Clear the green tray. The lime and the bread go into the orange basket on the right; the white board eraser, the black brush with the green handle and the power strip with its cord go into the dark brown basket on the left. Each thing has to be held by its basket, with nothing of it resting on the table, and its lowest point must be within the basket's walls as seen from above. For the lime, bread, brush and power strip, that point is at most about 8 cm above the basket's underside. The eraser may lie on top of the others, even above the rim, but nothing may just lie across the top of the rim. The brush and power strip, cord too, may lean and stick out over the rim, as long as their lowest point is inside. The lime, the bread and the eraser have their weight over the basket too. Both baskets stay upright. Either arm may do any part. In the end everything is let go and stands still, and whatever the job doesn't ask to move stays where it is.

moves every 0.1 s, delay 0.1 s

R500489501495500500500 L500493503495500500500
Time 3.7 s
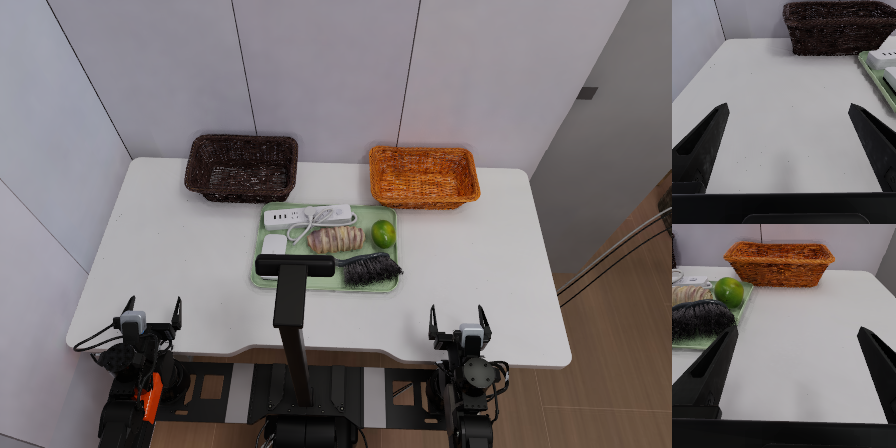C556 R565740360503504600600500497097 L399743366500510600600502500097

R500479503489500501500 L500486507491500501500
R500470509484500501500 L500481514487500501500
R500469513482500501500 L501482519484500500500
R499473519480499500500 L503486523482501499500
R498475523480498499500 L504489526482501498500
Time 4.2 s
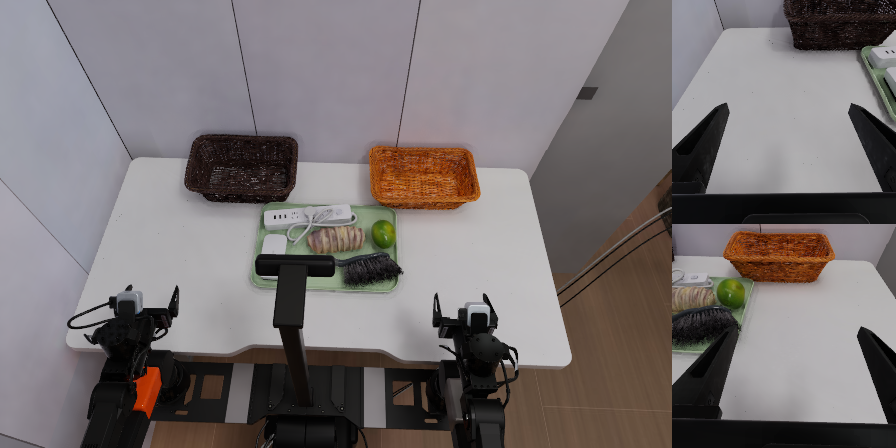C556 R565728362503521598600500497097 L399736371499525597600502500097

R496478528479495496500 L506493527483502497500
R495481531480493494500 L509494528485502497500
R492486534481491493500 L513498528486503497500
R494490535481492493500 L520499528487506497500
R488494535482488492500 L519502526487503498500
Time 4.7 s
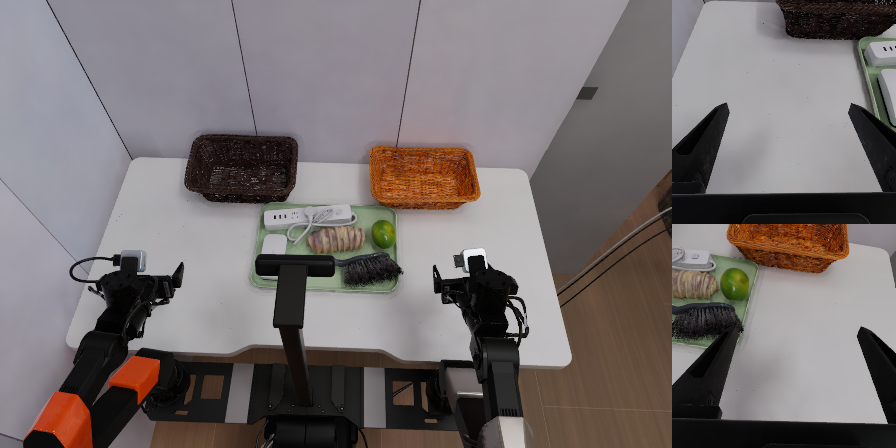C556 R563716374497547588599491508097 L402731382503545589600497498097

R487497536483487492500 L520503526488503498500
R485501534485485492500 L524504524489505499500
R484503533486485492500 L523506523490503499500
R483506531487485492500 L526507520491503500500
R482508531487484493500 L527508519491503500500
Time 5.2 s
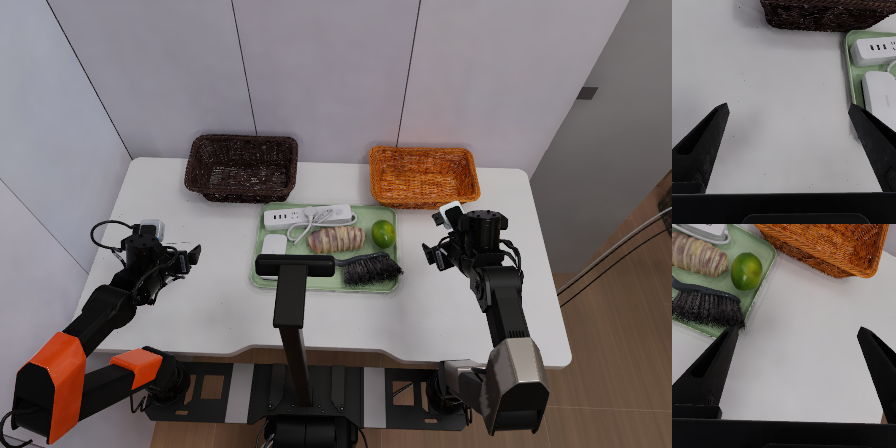C556 R557712388487566574592479534097 L411731393507558581600492497097

R481511530487483493500 L528508517492503500500
R481513529488483493500 L528508516493502501500
R479515528489483494500 L529509514493503501500
R478516526489482494500 L530510513494503501500
R477519524490482494500 L529511511494503502500
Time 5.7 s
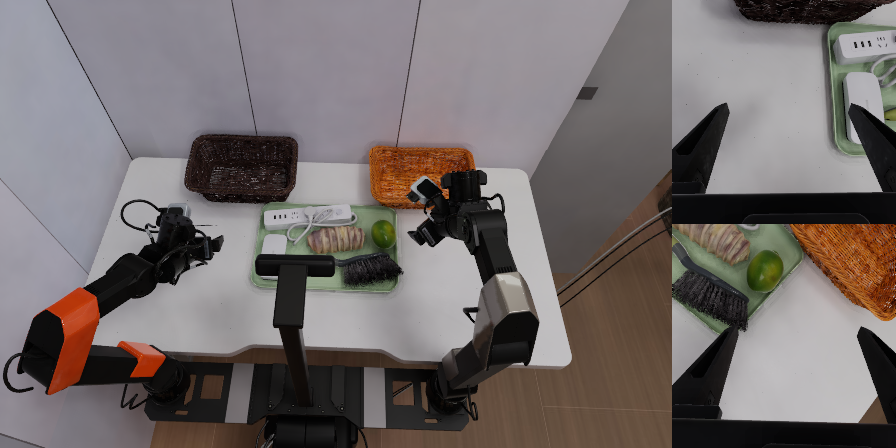C556 R548715400477579557574476563097 L422733400509566575599491495097

R477521524490482494500 L530512509494503502500
R476523522490482495492 L530512508495502502495
R476524521490482496492 L531512507495502503495
R475527519490481496487 L532513506496503503491
R475529518491481496491 L532514505496503503494
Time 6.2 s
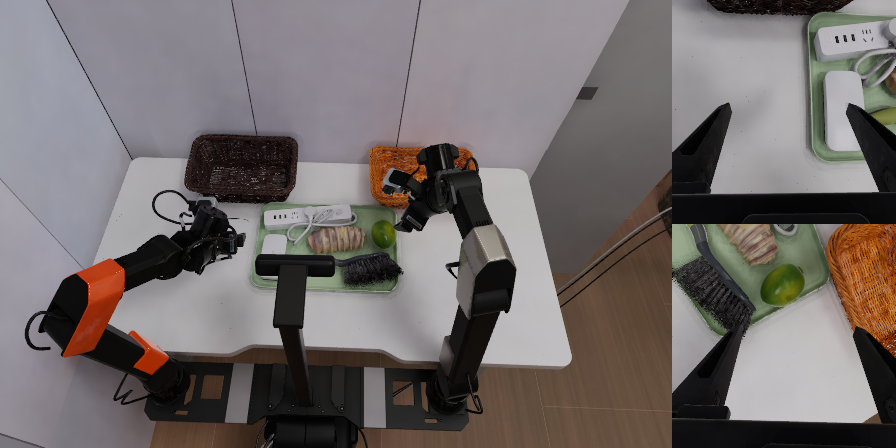C556 R538722410470587539548479585088 L435737404509571570600493494092

R474532516491482496488 L530515503496502503492
R474533514490482497491 L530514503497502503494
R475535512490482497488 L530515501497503503491
R476537511490483497491 L530516500497503503494
R476539508490484498495 L529518500497502504500
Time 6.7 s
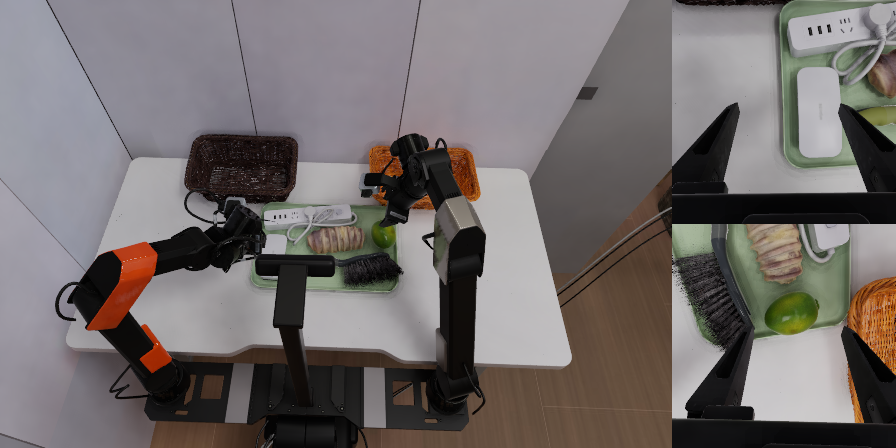C556 R527734417466592518517487598069 L448742405508574567600496492079

R478537506491485499500 L527518500497502504500
R486527503493491499500 L519514499498502503500
R490523501495494499500 L512513501
R491521500496494500500 L509512502
R491518499496495500500 L508511502499501501500
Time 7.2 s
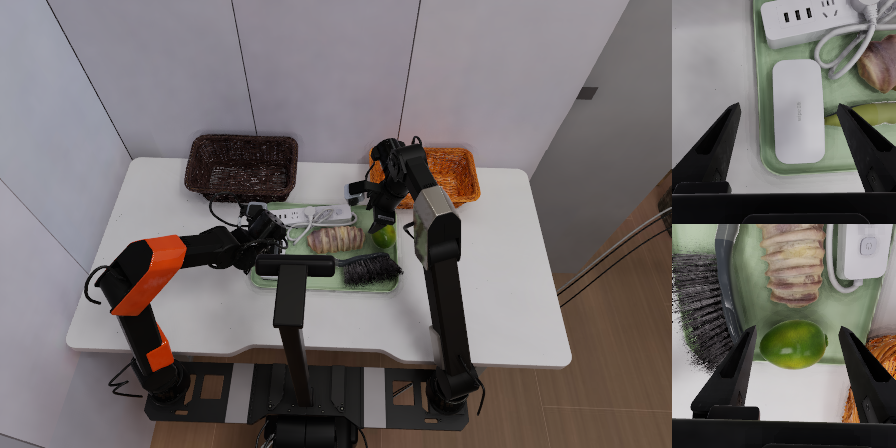C556 R520746419466594503498496600067 L456748406506576564600500491078

R492516499497496500500 L507510501
R494513499498497500500 L505508500
R496510498 L504506501
R496508498 L503506501
R496507498 L502506501
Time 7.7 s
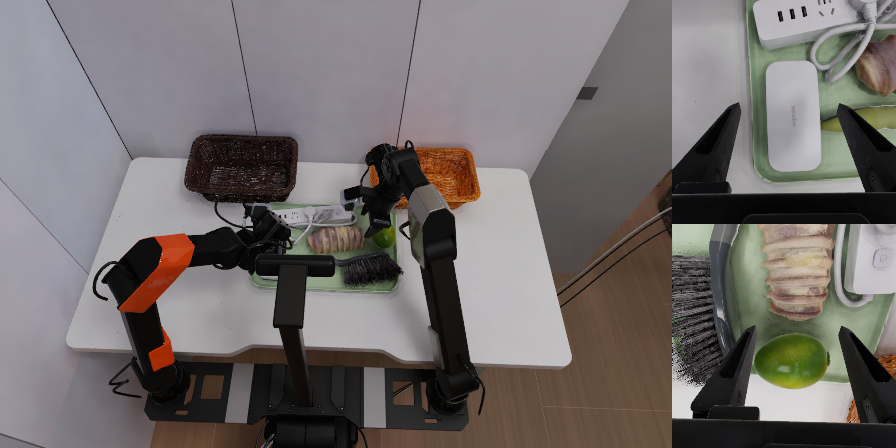C556 R518753420466594499494499600067 L458751407506576564600500491078

R496506498 L502507501
R497507498 L503506501
R497506498499499500500 L502506501
R498503498 L501504500
R498502498 L501502500
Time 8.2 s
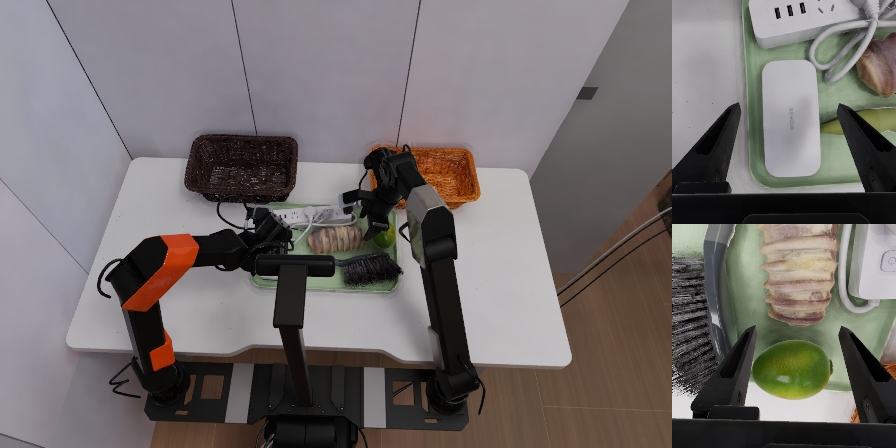C556 R517755420466594499493499600067 L458754408506576564600500491078

R498501498
R498500499
R498500499
R498501498
R498500499
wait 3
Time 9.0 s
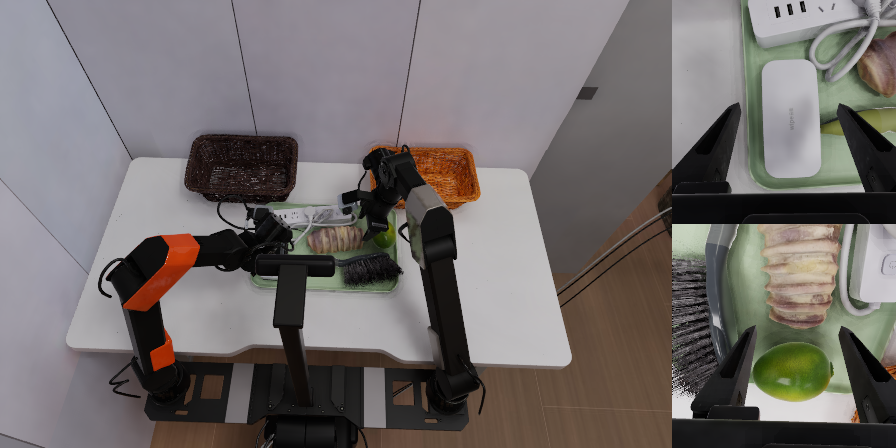C556 R517755419466594498493499600067 L458754408506576564600500490078

R497512498500498500500 L502511502500498500508
R494524496500496500500 L503523504500496500508
R494529495499497499500 L502530505499497501505
R496527496 L500531506
R498521499 L499523506
R499516498 L497518505
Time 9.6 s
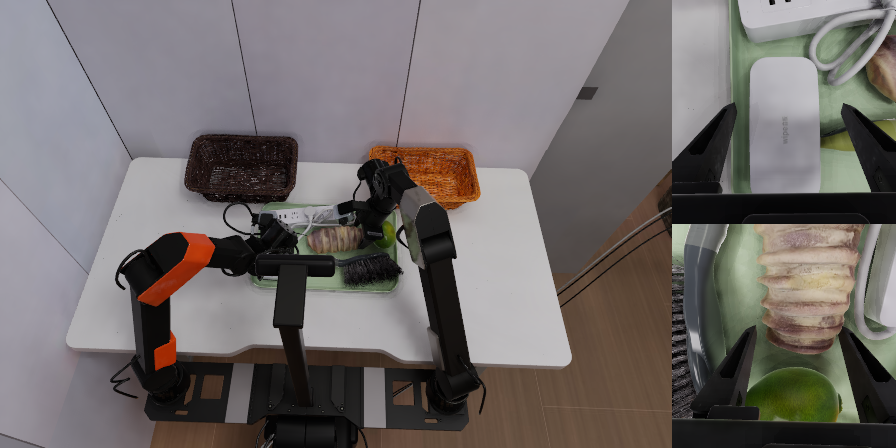C556 R514766419466594498489498599067 L460763410505576565600499493084

R499509498499500500460 L498510503500499501460
R500504498499500500460 L498505501500499501460
R501502499499501499460 L499501500500500500460
R501502499499501499460 L500501499499500500460
R501501499499500500460 L500501499499500500460
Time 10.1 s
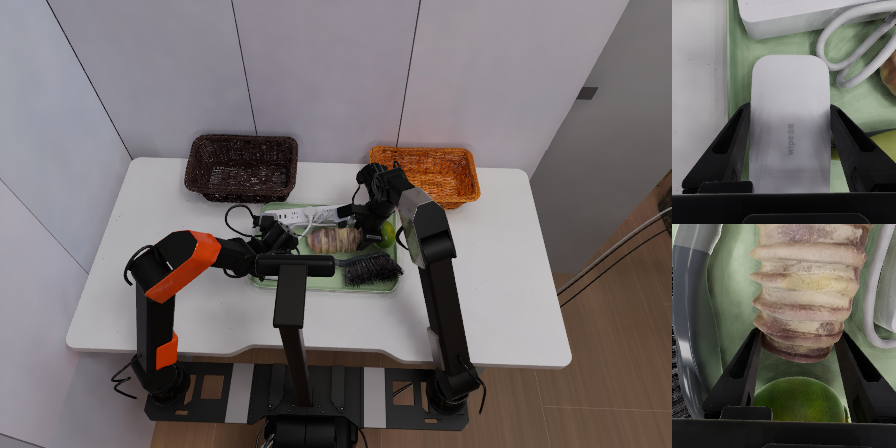C556 R514768419466594498489498599057 L460766411504576565600500494061

R500501500 L500500500500500500460
R502493495 L496493499
R505485489 L494484500
R507472482 L489473500
R508462479 L487462502
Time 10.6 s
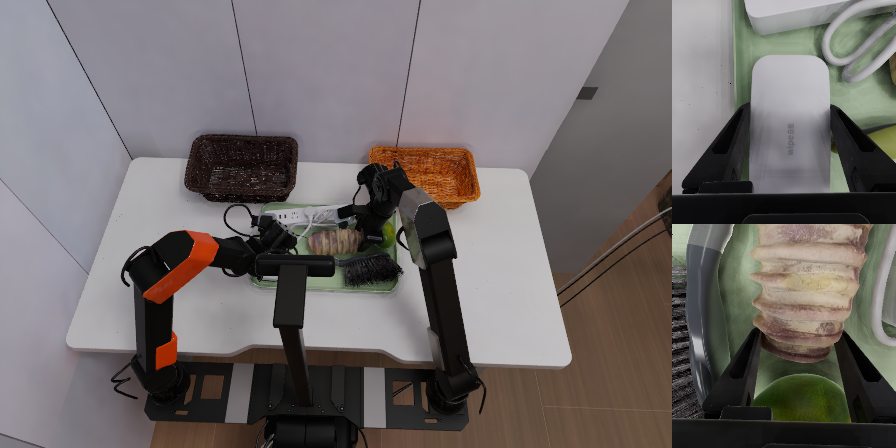C556 R515766416466594495489501599057 L458765410503578563600502493061

R508458480 L487456504502499498490
R507458480 L488456504502499498490
R504473488 L493471503502499498490
R501486496503500501490 L497485502503500498490
R500494500 L499495501
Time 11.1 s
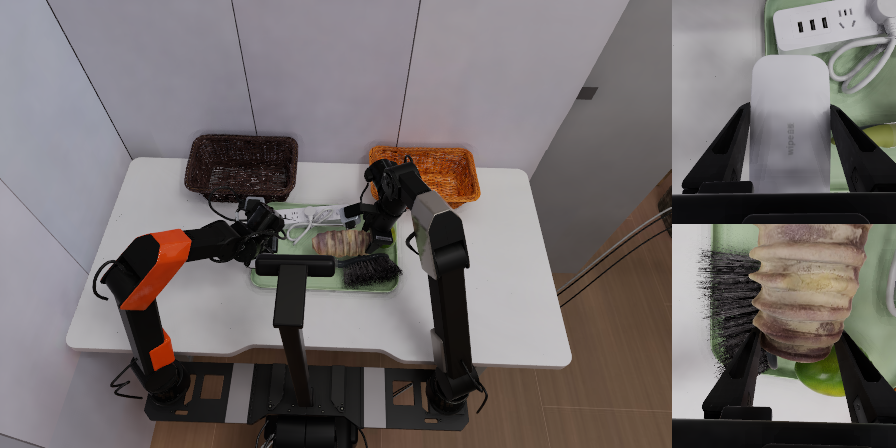C556 R518752407467594495489501599057 L453750411503577564600501494061

R499497501 L499497501
R499498501 L499498501
L500498501
L500498501
hold
R507496507503501500490 L496492509
R515494514505502500490 L492486517501499499490
R522491522507503500490 L487481525503498499490
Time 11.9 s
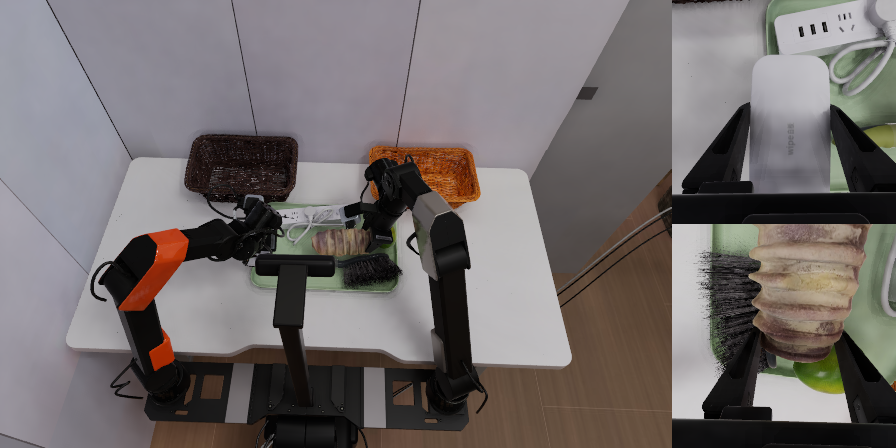C556 R518752408466594497489499599057 L452749413504577564600501493061

R526488526509503500490 L486480528503499499490
R526488526509503500490 L485481529502499499490
R527490525508503500490 L485482531502498499490
R527490526509503500490 L485486532502498500490
R527491526509503500490 L485491533
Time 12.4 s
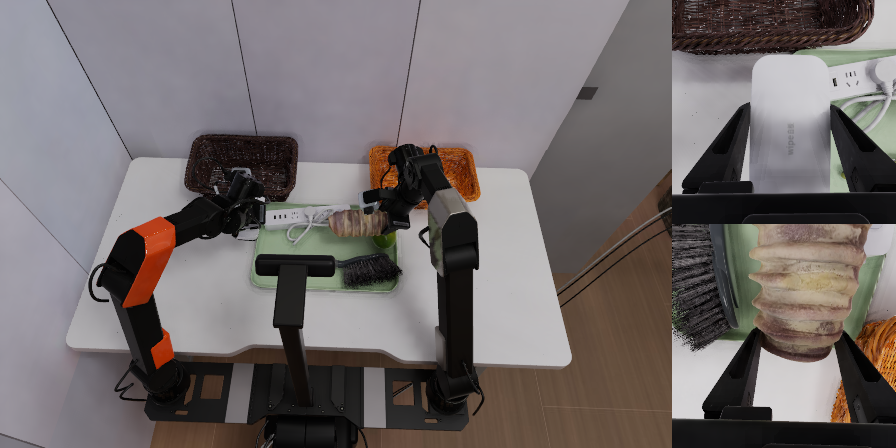C556 R529746419466593511493485599057 L446738426505573568600499493061

R527491526508503500490 L486495534501498500490
R527491526508503500490 L486498536
R527492525508504500490 L487502536
R526494525508503500490 L487503537500499500490
R526493526509503500490 L487504537
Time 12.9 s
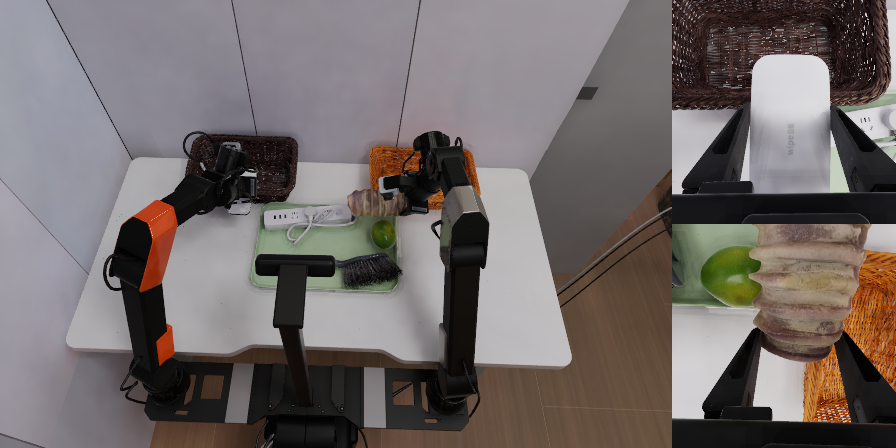C556 R541742431467591526497472596057 L440734442505571570600498494061

R527494526509503500490 L487504536
R527495526508503500490 L488504537499499500490
R527496526508503500490 L489504537
R527500527509502500490 L488506537499499500490
R527502527509502499490 L488507537
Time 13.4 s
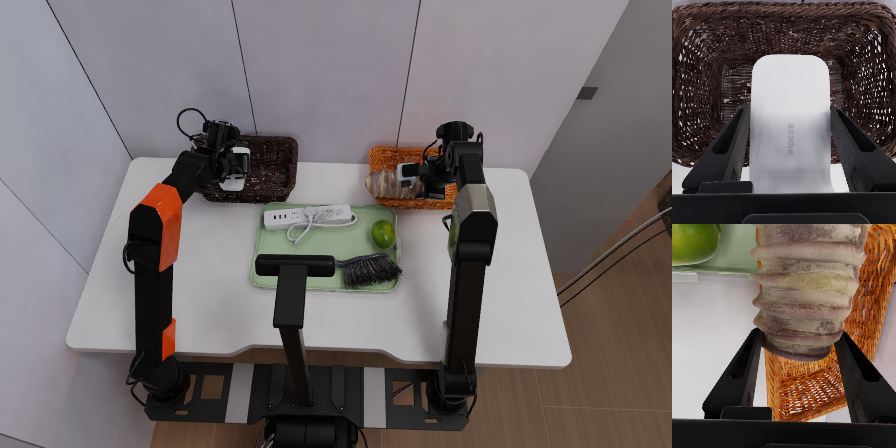C556 R553739443469586541501458591057 L434732459506570571600498494061

R527504527508503498490 L486514536499499500490
R525506527508503498490 L485519535
R523511528508502498490 L484532525497499501490
R522515527507501497490 L485539518495499501490
R517520526505501497490 L488544507493499501490
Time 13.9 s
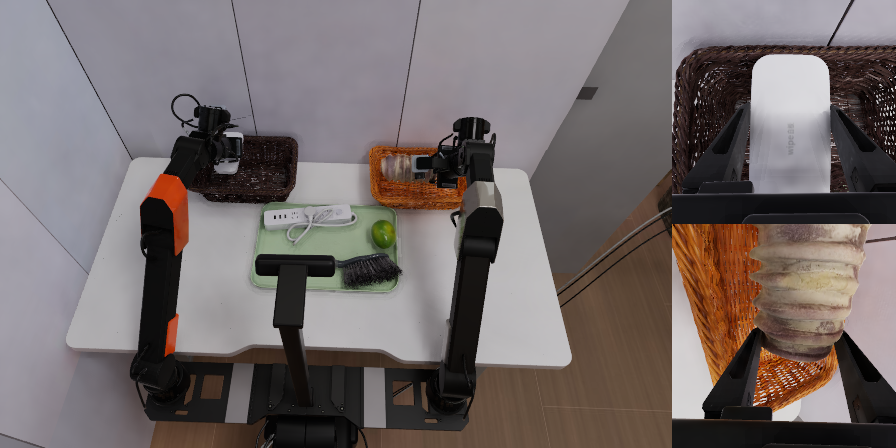C556 R564740457473579555502444583057 L428737474505570571600497495061

R513525526504501496490 L490542503494499501490
R507528523502500495490 L492541499494500502490
R503527517501500496490 L493533499496500501490
R501522513500499497490 L494525500497499501490
R498519507499499497490 L495521500
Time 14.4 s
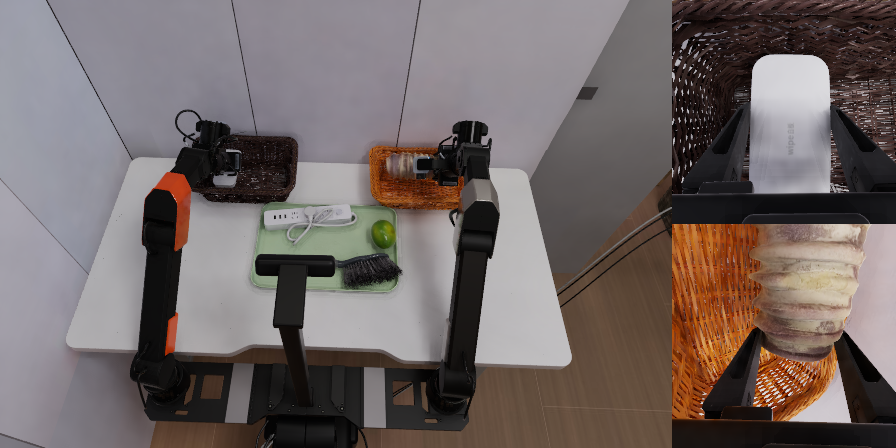C556 R568751467478578559500440580057 L424754475504575566600499496061

R498516504499499497490 L497518500498500501490
R498512503 L497515499
R499510501 L497512500
R499508501499499498490 L498511500498500500490
R499507500 L498510500
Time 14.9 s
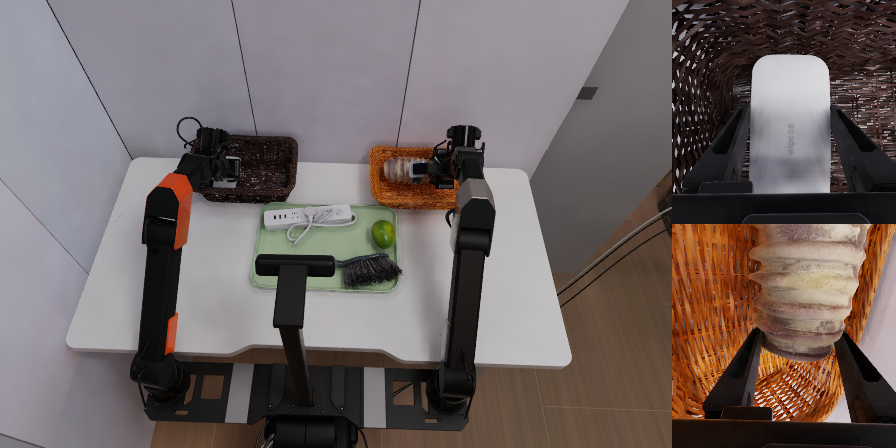C556 R567757469480579558497440580057 L422761475503577564600500496061

R499508500 L499510500
R500508500499499499490 L498510499
R500507500 L499509499
R500504500500500499515 L499507499499500501515
R500502500500500499515 L500503500499500501515
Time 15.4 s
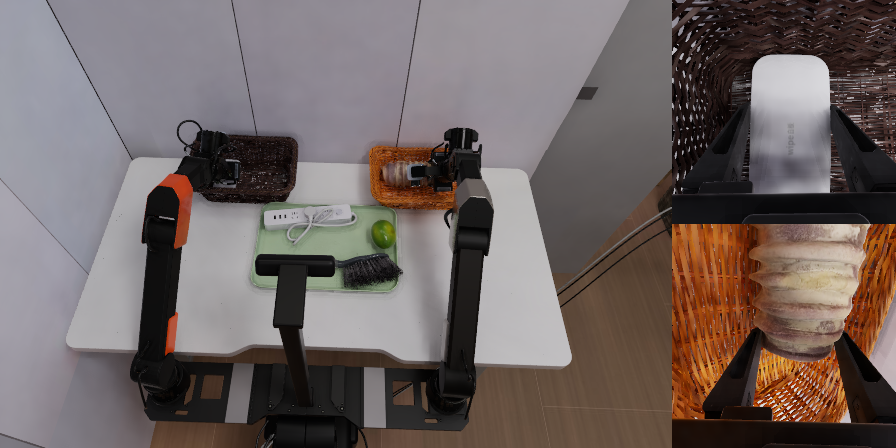C556 R567760469480580557496441581057 L422763475503577564600500496061

R500500499500500499512 L500502500499500500512
L501503499
L500503499
L500503499
L500503499
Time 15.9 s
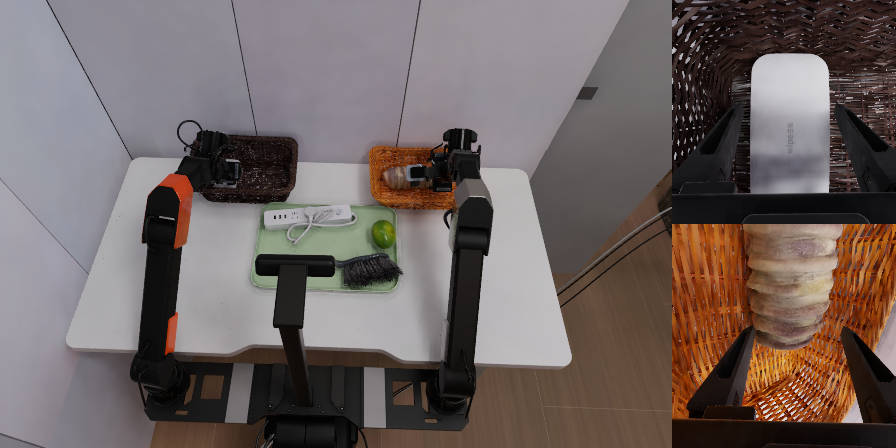C556 R566760469481580557495441581070 L422764475503577563600500496073

L500502499
hold
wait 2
R502492495 L500490496
R504483489 L500479493
R501473488499505503500 L508472490500504501500
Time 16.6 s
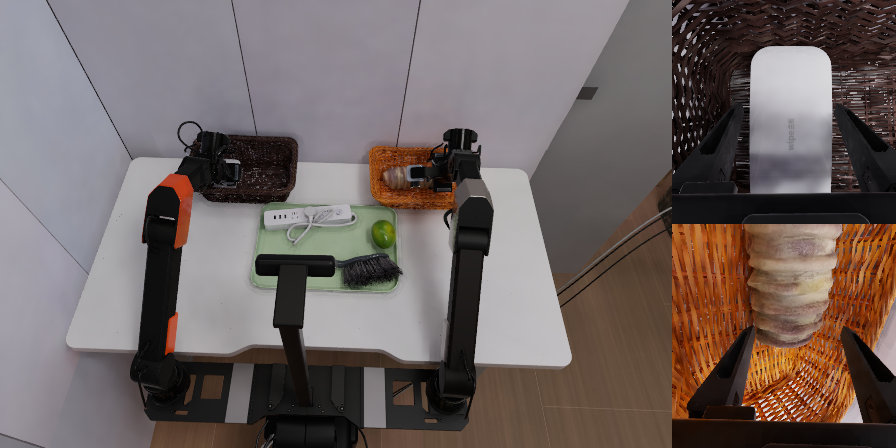C556 R566759468481580557495441581070 L421765473502579561600500496073

R497468490498509506500 L517463489502509501500
R493470492498512508500 L524466487502513501500
R489473493498514509500 L528470485501515501500
R485478489498515510500 L528473485501515501500
R484479487498515510500 L528474485501515502500
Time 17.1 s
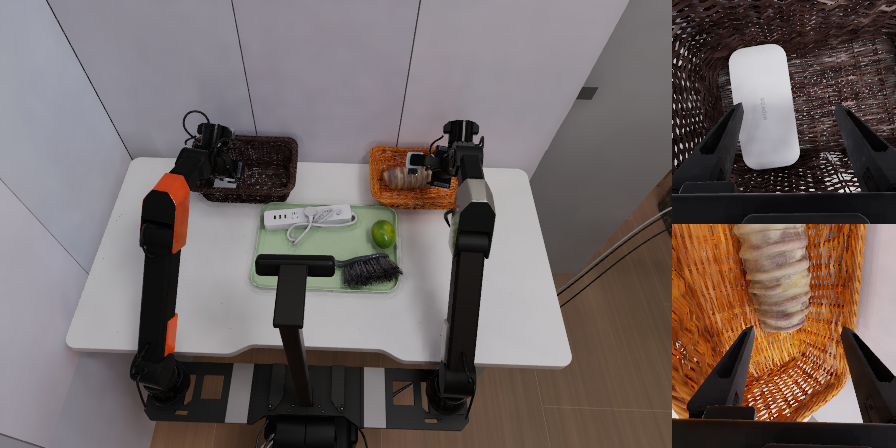C556 R564748463482580557518446582070 L429753467511580559598503479073

R485480483497514509500 L529475484501515502500
R485481482498514509500 L530476483501515501500
R484485478498514509500 L530479482500516502500
R484487477498514509500 L530481481500516502500
R484488475498515509500 L530485480501516502500
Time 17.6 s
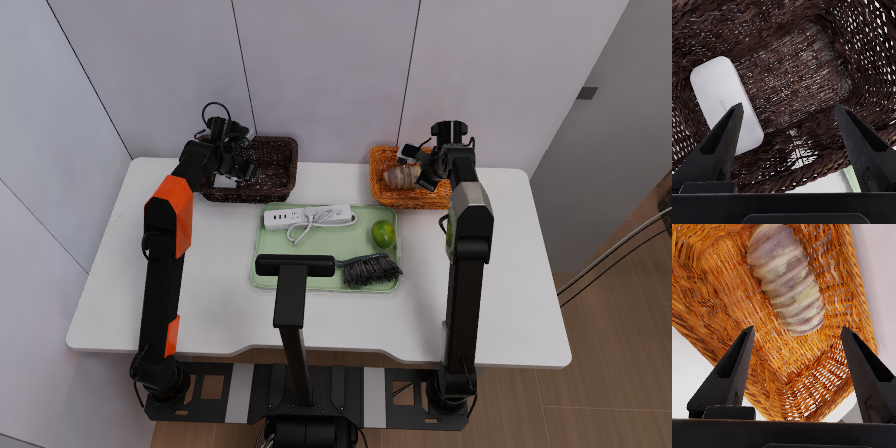C556 R556742455484581557548456576070 L442743459522581554589506454073

R484490475499515509500 L530489477501517503500
R483495473499514509507 L530491475500517503505
R484497472499515509507 L530492475500517503505
R484499470498515509509 L530495475501518503508
R484499470498514509506 L530497475501518504506
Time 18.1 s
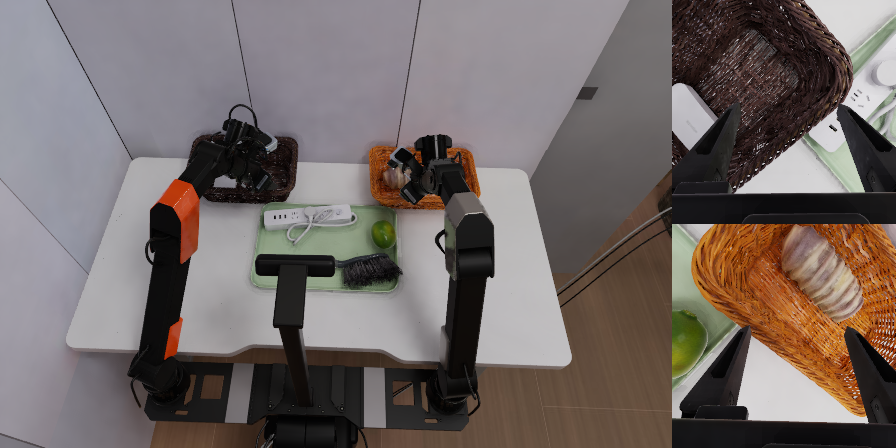C556 R548741443487581557574469560077 L456740449532583546571511430079

R483501470499514509510 L529499474500517504508
R484502471499515508507 L529502474499517504505
R483504470498515508510 L530505475499518504508
R483504471499514509507 L530507476499518504506
R484505471499514509500 L529514478498518504500
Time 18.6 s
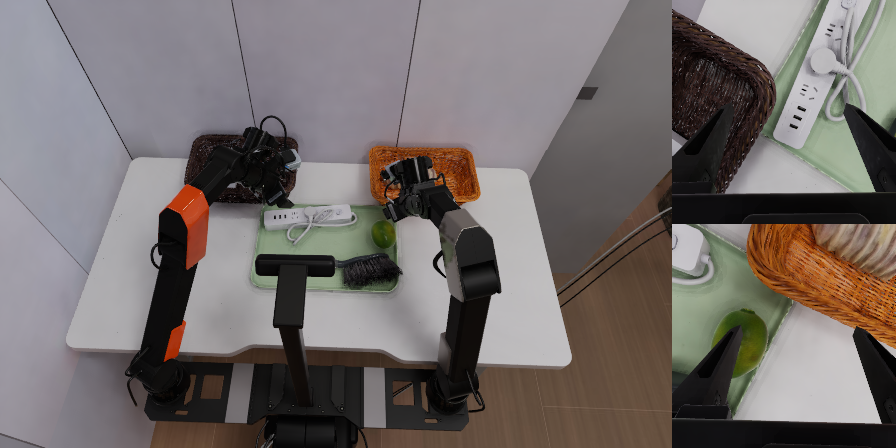C556 R540744430490581557591484538092 L468740437538586535546515412090

R486505472498513508500 L526517480498518504500
R490502481499508505500 L517514487498511503500
R492503487500506504500 L514513492498508502500
R493505489500507505500 L513513494499509502500
R493507488499506504500 L513514494499508502500
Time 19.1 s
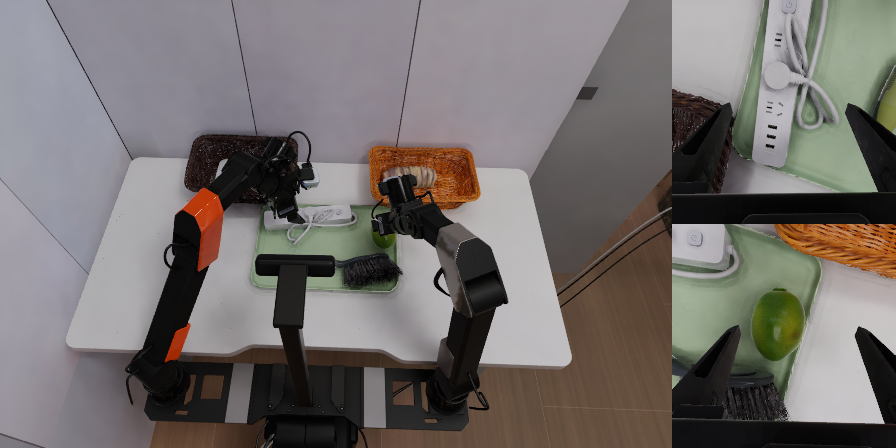C556 R534747420492582557598495521094 L477746430540588524524515404092

R495506490499505503500 L511513494498507502500
R497503494499503502500 L508508496499504501500
R498504498 L506507500
R499506501 L505507501500502500500
R499508501 L505507502
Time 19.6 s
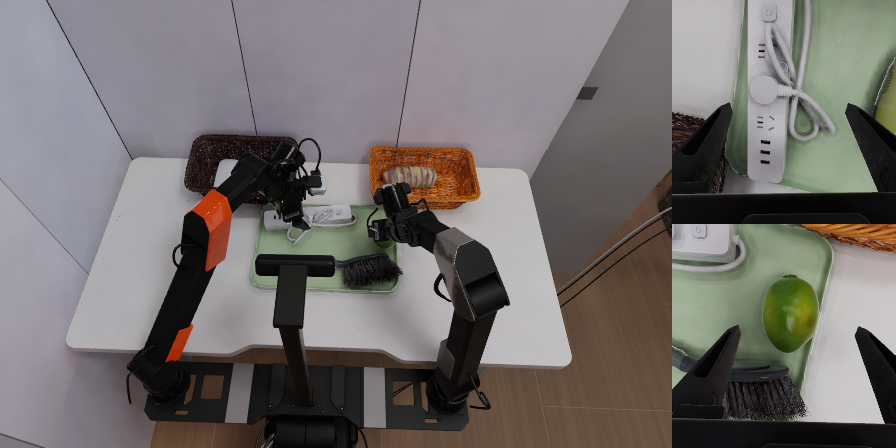C556 R532749417492582557599499515094 L481750429540589520517514402092

R499508501500502501500 L505508502
R499509501 L505508502500501500500
R500508500 L505505501
R500506500 L504503500
R500503500 L503501500
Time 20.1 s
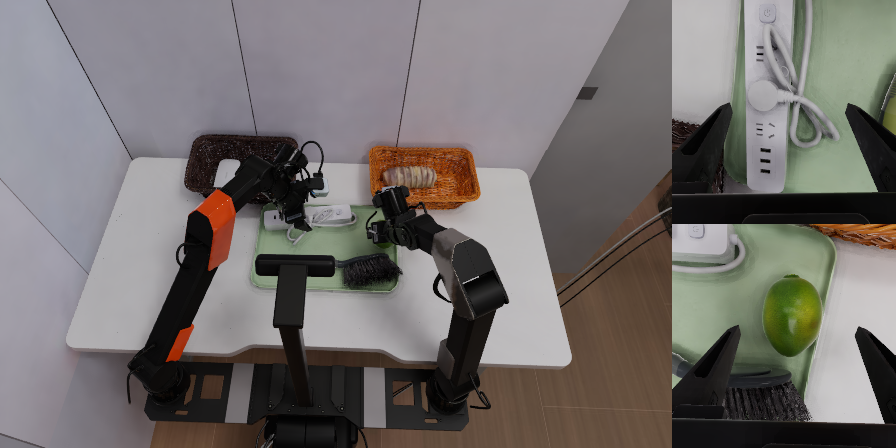C556 R532751417492581558599500514094 L482753429540590519516513402092

L502500500
L502500500
L502499500
L502499500
hold
hold
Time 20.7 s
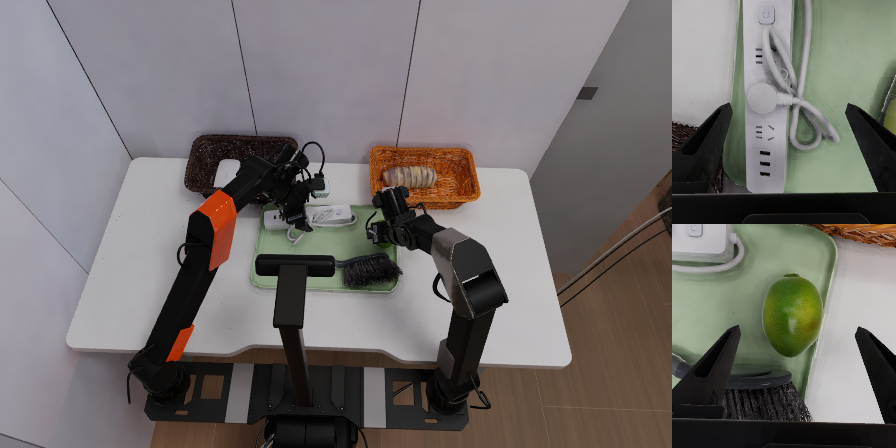C556 R532752417492581558599500514094 L482753429540590519515514402092

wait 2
R498509503499503500500 L505508505500498500500
R495518505499506500500 L510516510500496500500
R495525506499504499500 L512525511499497501500
R497528506 L510531511
R499525506 L506531509
R500521505 L504528506
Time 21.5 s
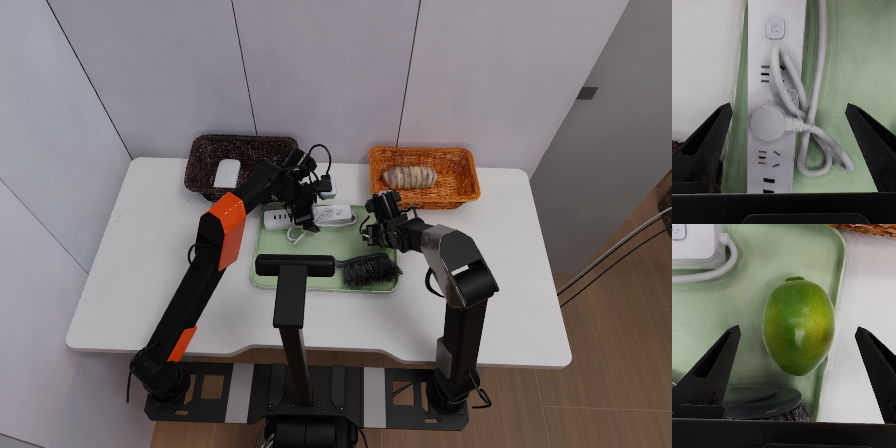C556 R530760420495581558600500508094 L487761433540589520517514402092

R501516503 L501520503
R501512503 L501513502
R501507502500500500460 L500506501500499500460
R502503502500500500460 L500503500500499500460
R502501500500500500460 L499500500500500500460
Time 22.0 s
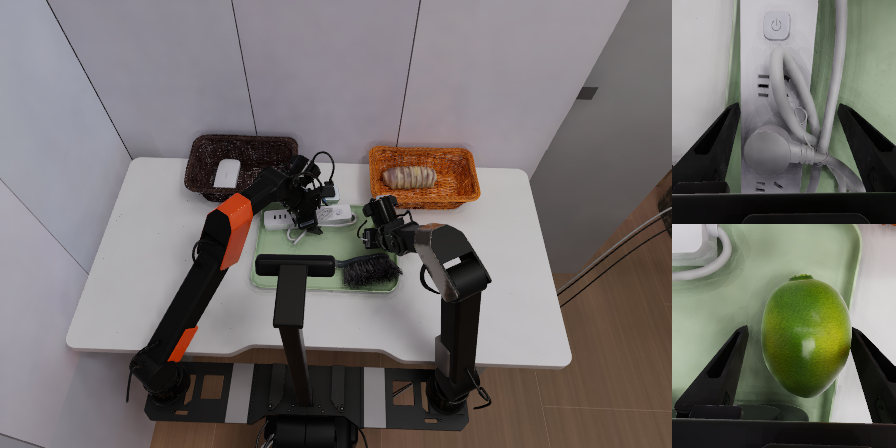C556 R530765421496582558600500508072 L488768435539590520518514403072

R502500501500500500460 L499499499500500500460
R502500501500500500460 L499499498500500500460
R502500501500500500460 L499499498499500500460
R504495500 L497494496
R505489500 L495490493
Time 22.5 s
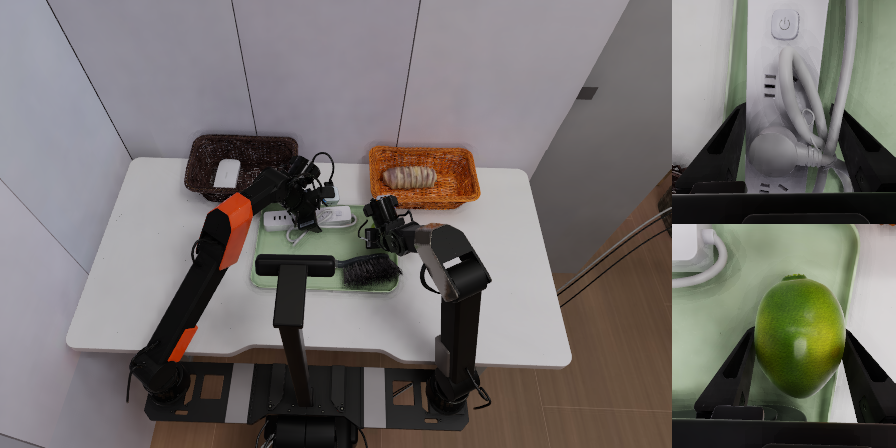C556 R530765421496582558600500508064 L488769435539590520517514402066

R507481500 L492480490
R508475501 L491470488
R508468503 L490463486503499499490
R510465502 L491457487504499498490
R509466502 L491458487504500497490
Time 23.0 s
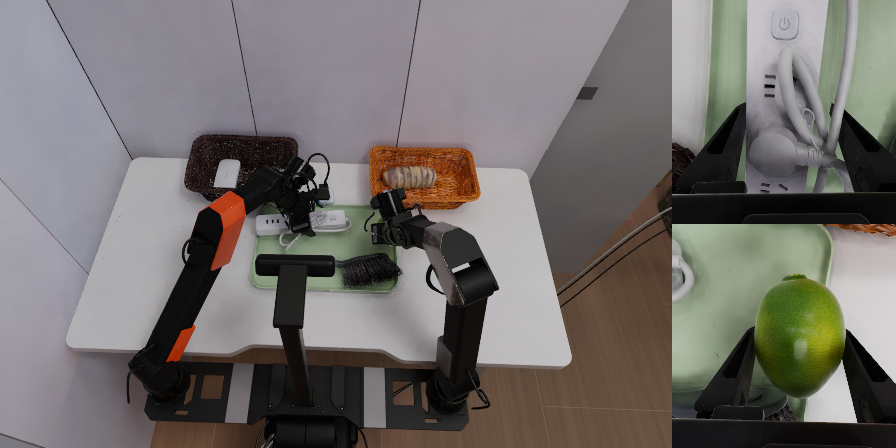C556 R534758420497583556600499508064 L483763428537592516518510402066

R509468502 L492461489504500497490
R505480501 L495473494503500498490
R502490501 L499482499503500498490
R499496500 L501490502503500498490
R499497500 L501493503503500498490
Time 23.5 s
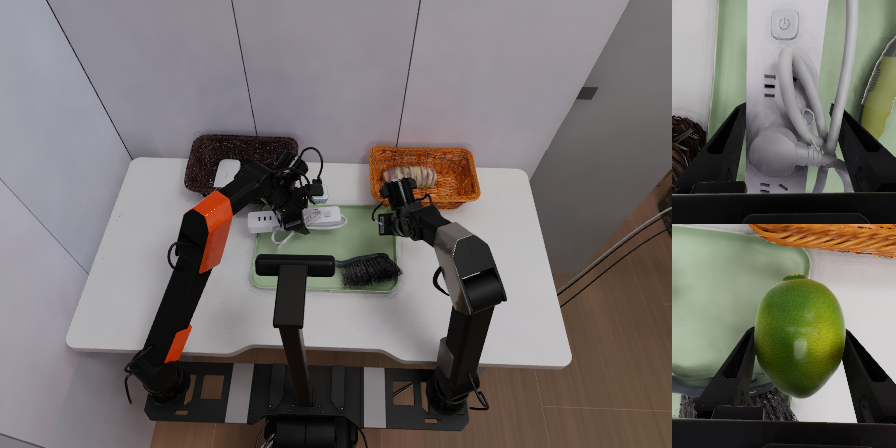C556 R537749421496582557600499508064 L481754424537591517517511402066

R499498501 L501492503503500498490
R499498501 L501491503503500499490
R499498501 L501493502
L501496501
hold
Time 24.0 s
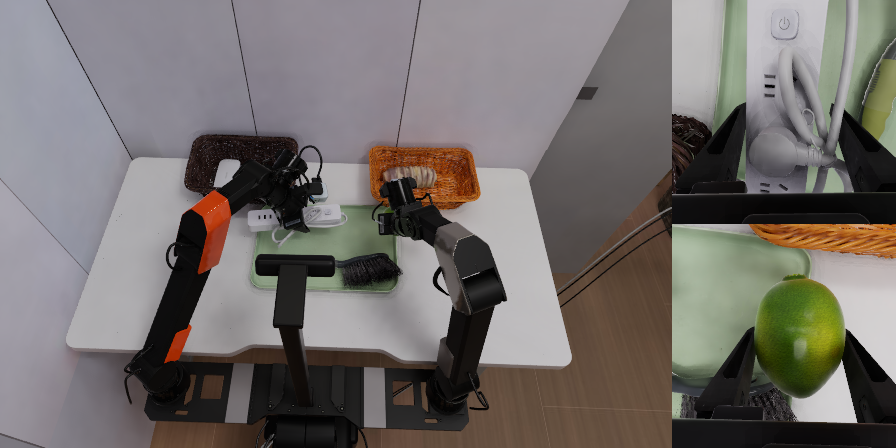C556 R537749421496582557600500508064 L481752424539590519518512402066

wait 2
R505495504500500499490 L493493504503500501490
R511489508499501498490 L485485507505501502490
R517484513500503498490 L478478510508502502490
R519483516500503498490 L473474514509501503490
R519486518499503497490 L471475516510501503490
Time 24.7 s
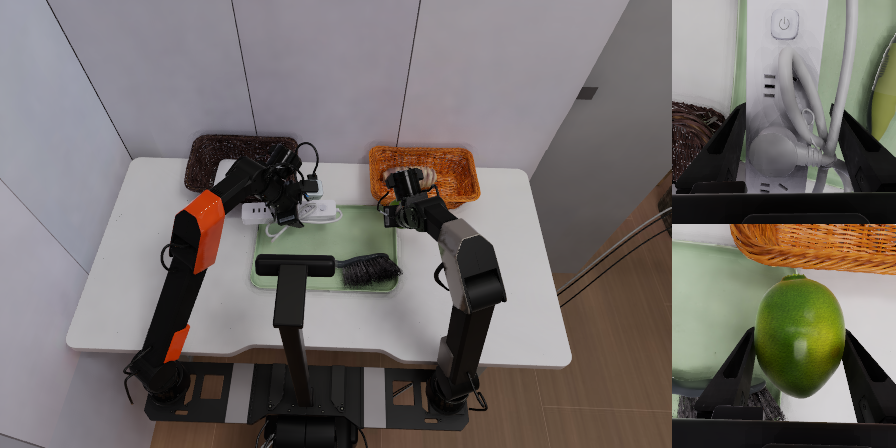C556 R541744424498582557600497507063 L476747426536590524514520403066

R520488519499503497490 L472477518510502503490
R519491521499503497490 L471481520509501503490
R520493522499504497490 L471484523509501502490
R519497524498503496490 L471488525509502503490
R520500524498503496490 L472489526510502503490
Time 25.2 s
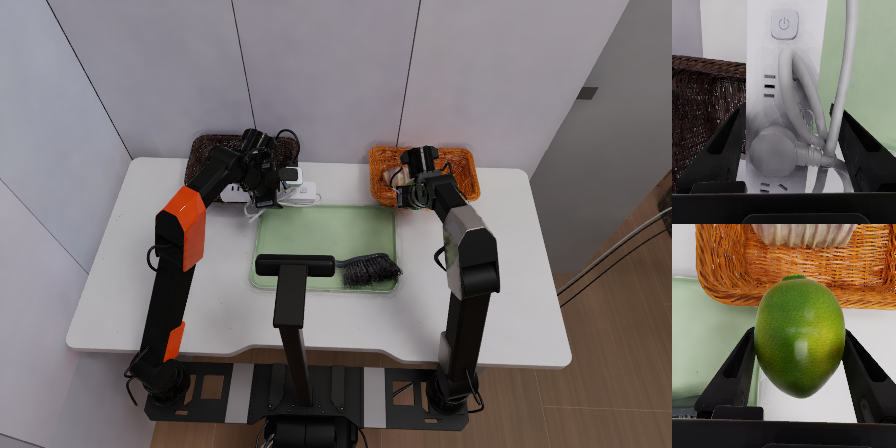C556 R550737433505582557600492503063 L464738435534587536507536407066

R520503524498504497490 L473491527509502503490
R521505524498504497490 L473493528509501503490
R521507525498503496490 L473495530509501503490
R520509525498503496490 L474498530509502503490
R520513524498503496490 L475501531509503504490
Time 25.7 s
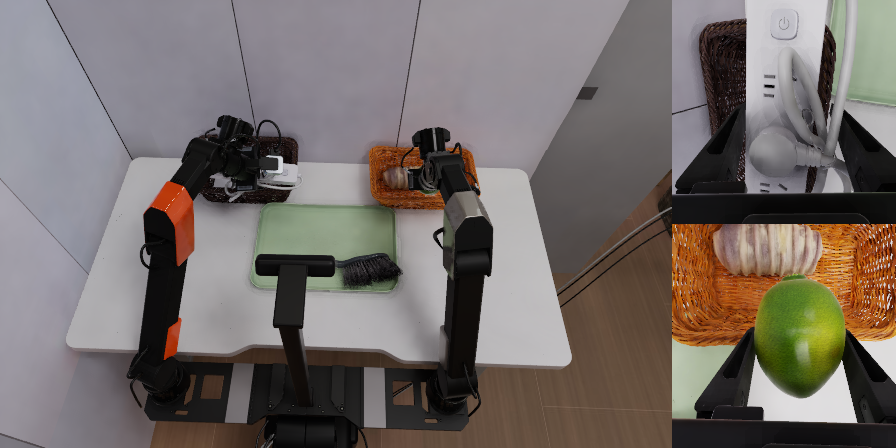C556 R559736444511583555599487499063 L452733448531582549500551414066

R520515523497503496490 L476503531509503504490
R520518522497504496490 L477507532508503505490
R520520522498504497490 L478509532508503506490
R520524519497503497490 L481516533507503506490
R521525516497503496490 L484520532505503506490
